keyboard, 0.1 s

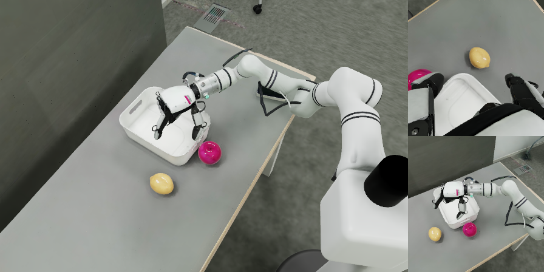R -89 956 596, -21 86 -47, -94 -32 -16, 96, tips 39 10 146, 40 132 156, 9 70 85, -9 71 80, -29 73 76. Camera 1143, 0 85 53, 100 0 0

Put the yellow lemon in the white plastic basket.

> a9 f9 s15 i5 q1 l1
